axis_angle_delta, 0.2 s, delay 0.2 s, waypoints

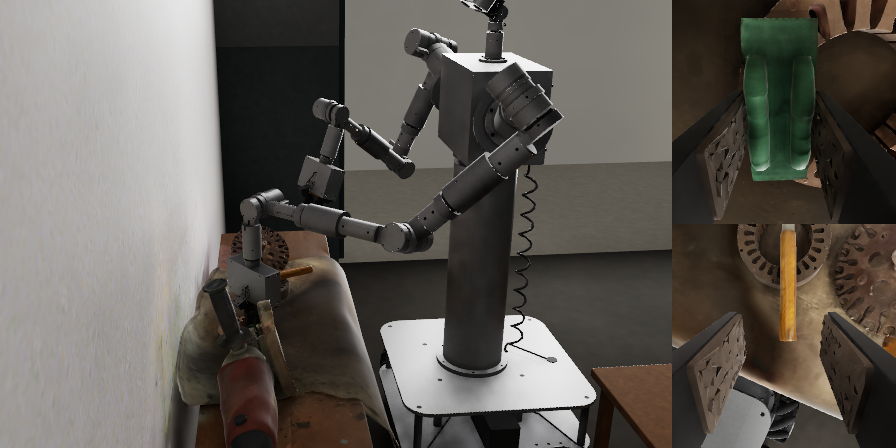R 385 -175 188, 31 14 -94, 40 -92 -1, 39. L 534 139 35, 0 -1 -100, 60 -80 1, 29. Camera 508 1774 888, -10 -93 -34, -99 10 0

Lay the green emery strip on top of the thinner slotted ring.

right position: 0.0 0.0 0.0; rotation: -0.52 0.60 -0.61 0.6; gripper: 3.8
left position: 0.0 0.0 -0.2; rotation: 0.34 0.20 -0.92 0.6; gripper: 2.6
